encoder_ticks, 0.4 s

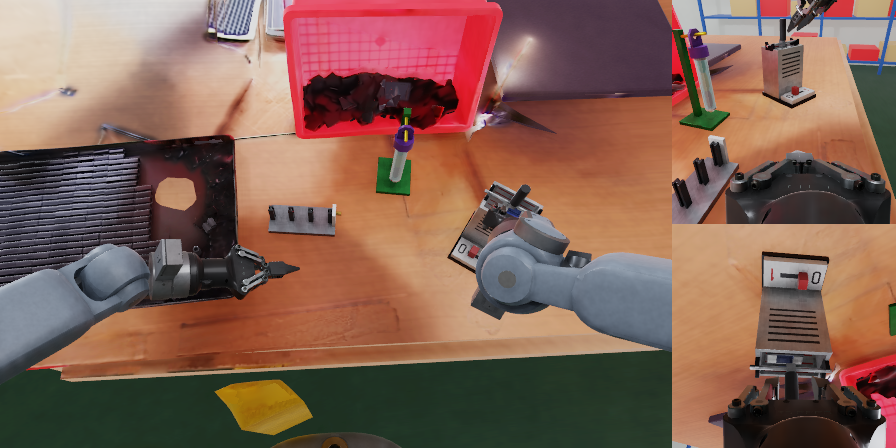R joints 69 36 -114 126 -35 -21 -67, 496 -329 197, 61 -36 -71, 51 86 0, 35. L joints -24 -29 88 -98 -65 -13 33, 441 52 114, 15 -90 -41, -99 -17 0, 0. Camera 155 0 901, 43 -3 -90, -5 -100 1
2828,2454,746,3477,1652,1811,1286,35,1777,1715,3051,937,1307,1895,2425,0

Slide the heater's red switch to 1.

2768,2430,667,3509,1518,1789,1377,36,1777,1715,3051,937,1307,1895,2425,0
